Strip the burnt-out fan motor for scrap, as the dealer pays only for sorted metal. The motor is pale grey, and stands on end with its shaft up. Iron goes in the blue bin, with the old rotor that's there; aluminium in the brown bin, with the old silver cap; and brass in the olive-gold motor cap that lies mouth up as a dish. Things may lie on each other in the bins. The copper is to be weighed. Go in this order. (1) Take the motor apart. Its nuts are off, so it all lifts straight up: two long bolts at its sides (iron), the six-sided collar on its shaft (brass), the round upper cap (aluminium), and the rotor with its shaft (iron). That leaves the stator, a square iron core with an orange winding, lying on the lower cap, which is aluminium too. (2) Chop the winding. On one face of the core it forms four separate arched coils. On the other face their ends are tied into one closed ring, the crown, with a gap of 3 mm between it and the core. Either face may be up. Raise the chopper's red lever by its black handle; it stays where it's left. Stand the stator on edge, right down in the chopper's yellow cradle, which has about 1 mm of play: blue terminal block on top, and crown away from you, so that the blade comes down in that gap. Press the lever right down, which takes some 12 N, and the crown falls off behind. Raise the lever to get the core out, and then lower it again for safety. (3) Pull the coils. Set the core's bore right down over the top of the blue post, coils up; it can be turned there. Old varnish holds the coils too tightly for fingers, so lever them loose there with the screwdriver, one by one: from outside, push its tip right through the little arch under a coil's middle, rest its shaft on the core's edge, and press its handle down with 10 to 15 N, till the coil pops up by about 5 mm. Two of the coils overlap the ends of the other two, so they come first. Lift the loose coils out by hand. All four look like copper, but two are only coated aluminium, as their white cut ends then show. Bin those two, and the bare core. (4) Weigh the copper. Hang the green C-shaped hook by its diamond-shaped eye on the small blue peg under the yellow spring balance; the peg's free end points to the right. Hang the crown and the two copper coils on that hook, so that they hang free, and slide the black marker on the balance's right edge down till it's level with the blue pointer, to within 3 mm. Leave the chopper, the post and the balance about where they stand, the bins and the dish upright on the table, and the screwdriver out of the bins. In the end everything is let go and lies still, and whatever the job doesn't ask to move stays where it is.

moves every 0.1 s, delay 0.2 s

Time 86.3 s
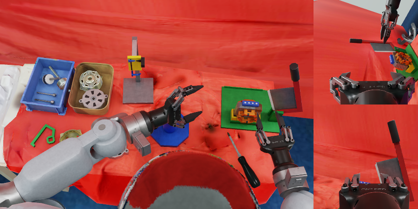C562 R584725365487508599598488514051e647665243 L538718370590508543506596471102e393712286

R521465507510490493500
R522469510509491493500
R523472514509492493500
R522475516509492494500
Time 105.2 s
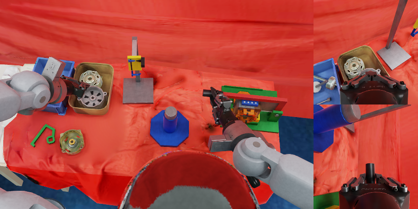C562 R545744391477538590505409540024e633696271 L447747399533578553584501446000e379626306

R503514494497500500490
R503514494496500499490
R503514494496501499490
R503514494496501499490
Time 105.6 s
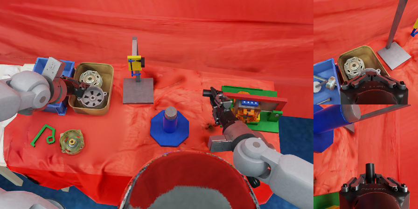C562 R545744391477538590505409540024e633697271 L447747399533578553584501446000e379626306

R503514494497500499490
R503514494497500500490
R503514494497500500490
R503514494496501499490
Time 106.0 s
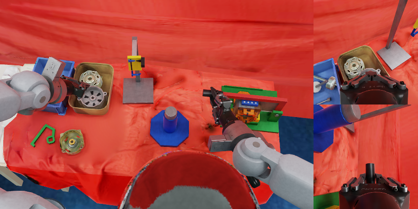C562 R545744391477538590505409540024e633697271 L447747399533578553584501446000e379626306

R503514494496501499490
R502514494496501499490
R503514494496500499490
R503514494497500499490
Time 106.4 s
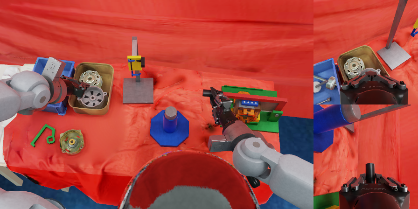C562 R545744391478538590505409540024e633697271 L447747399533578553584501446000e379626306

R503514494497500500490
R502514494497500500490
R503514494496501499490
R503514494496501499490
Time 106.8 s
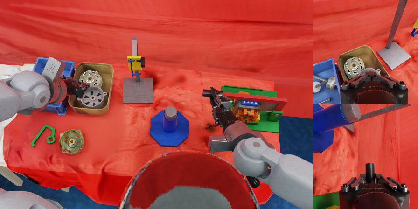C562 R545744391477538590505409540024e633697271 L447747399533578553584501446000e379626306

R502514494496500499490
R503514494497500499490
R505497496497501504509
R508480497497502509500
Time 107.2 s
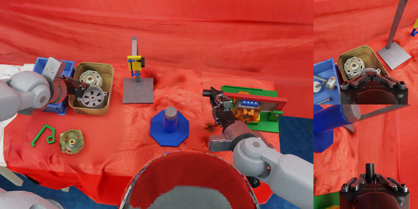C562 R545744391477538590505409540024e634696270 L447747399533578553584501446000e379626306

R513469498500502513500
R516463500503501515500e510492470
R519463500503500516500e510491469
R521464500504501516500
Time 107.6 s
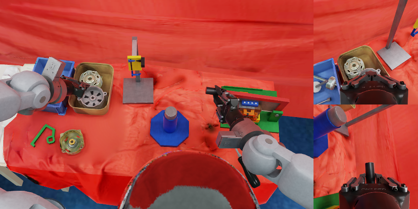C562 R548735390471537588522413543024e637693264 L447747399533578553584501446000e379626306

R524466499504501515500
R525468499504501515500
R528470499503501515500
R529472499503501516500
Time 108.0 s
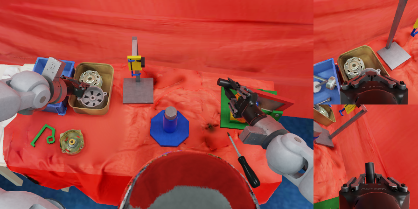C562 R556722389464526590543420541024e641686253 L447747399533578553584501446000e379626306

R531474499503501515500
R532476498503501515500
R534478498503501515500
R535480498503501515500
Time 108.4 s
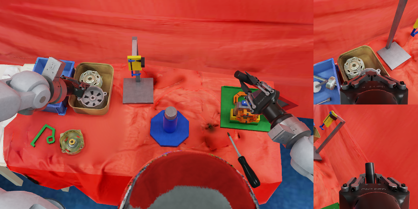C562 R566712387459513590562432539024e644677246 L447747399533578553584501446000e379626306

R536483498503501515500e502486487
R537485498503502515500e501489489
R538488498502502515500
R539490498502501515500
